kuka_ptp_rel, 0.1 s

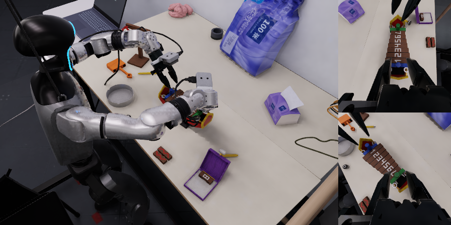R joints -86 -49 71 45 50 27 62, 415 -119 147, 30 59 -75, 89 -46 -1, 34. L joints -80 38 -50 21 -37 52 -54, 374 10 150, 20 -64 -74, -95 -31 1, 33. Camera -8 -657 851, 32 58 -75, 88 -48 0

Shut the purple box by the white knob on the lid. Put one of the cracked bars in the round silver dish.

R: PTP_REL {A1 -0.12, A2 -3.00, A3 -0.26, A4 -3.20, A5 1.31, A6 3.57, A7 -1.58}
R: GRIP(39.9)
L: PTP_REL {A1 0.40, A2 -0.36, A3 1.51, A4 -3.54, A5 -1.54, A6 3.30, A7 2.57}
L: GRIP(43.5)
